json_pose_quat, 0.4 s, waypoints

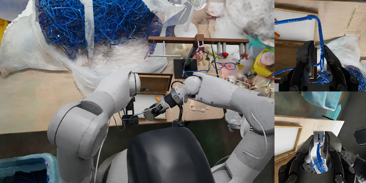R 283 9 163, -41 74 -53, -33 42 84, 20. L 338 118 152, -2 6 -100, -16 99 7, 17. Camera 45 54 1144, 34 0 -94, 2 -100 0
{"right": {"position": [0.283, 0.009, 0.163], "rotation": [0.102, 0.257, -0.836, -0.473], "gripper": 0.020}, "left": {"position": [0.338, 0.118, 0.152], "rotation": [0.006, 0.080, -0.996, -0.033], "gripper": 0.017}}

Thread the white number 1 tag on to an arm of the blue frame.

{"right": {"position": [0.279, 0.017, 0.161], "rotation": [0.104, 0.239, -0.831, -0.491], "gripper": 0.000}, "left": {"gripper": 0.000}}
